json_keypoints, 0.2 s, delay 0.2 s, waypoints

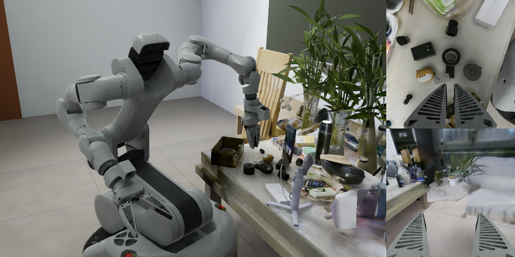R 336 -267 174, 93 -2 -38, -2 -100 0, 119. L 65 557 117, 8 7 -99, -2 -100 -8, 17. Base. Camera 1147 -859 846, -69 64 -34, 68 73 0
{"right": {"points": [224.8, -265.0, 219.7, 337.1, -197.4, 174.5, 334.5, -336.4, 173.9]}, "left": {"points": [55.5, 548.1, 236.6, 65.0, 538.6, 115.9, 65.6, 575.3, 118.7]}, "base": [0.0, 0.0, 0.000]}

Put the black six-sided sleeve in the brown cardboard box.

{"right": {"points": [224.8, -265.0, 219.7, 337.2, -197.4, 174.5, 334.5, -336.4, 174.0]}, "left": {"points": [96.4, 548.1, 236.3, 106.6, 539.7, 115.6, 108.7, 577.2, 119.0]}}
